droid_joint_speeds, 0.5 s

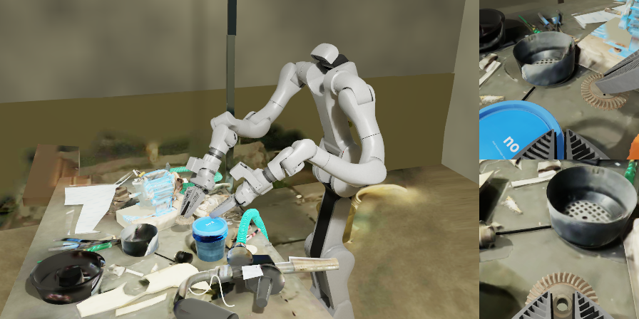R joints -33 3 -36 -81 54 -70 -42, 637 125 98, 56 27 -78, 43 -90 0, 18. L joints 80 29 -8 -132 -12 66 -27, 559 239 136, 73 -29 -62, -43 -90 -7, 7. Camera 959 1629 870, -32 -88 -34, -94 34 0

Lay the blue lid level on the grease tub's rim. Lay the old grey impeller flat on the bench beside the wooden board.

[0.03, -0.09, -0.24, 0.26, -0.03, 0.32, 0.21, 1.00, 0.01, 0.01, 0.00, 0.00, -0.01, -0.01, 0.01, 1.00]
